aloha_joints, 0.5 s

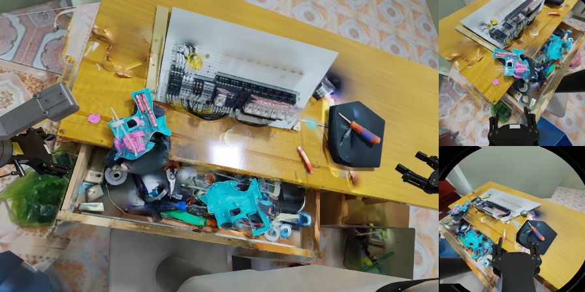R joints -54 29 78 -126 33 44 68, 258 -425 367, 75 32 -59, 37 -93 -3, 70. L joints -103 96 127 -114 -38 27 -43, 324 315 188, 22 -40 -89, -87 -49 0, 68. Camera 149 174 811, 29 -31 -91, -7 -95 30
[-1.793, 1.673, 2.224, -1.985, -0.671, 0.473, -0.751, 0.97, -0.947, 0.513, 1.368, -2.203, 0.579, 0.760, 1.180, 1.00]

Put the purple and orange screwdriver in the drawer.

[-1.796, 1.735, 2.202, -1.938, -0.639, 0.368, -0.838, 0.98, -0.947, 0.513, 1.368, -2.203, 0.579, 0.760, 1.180, 1.00]
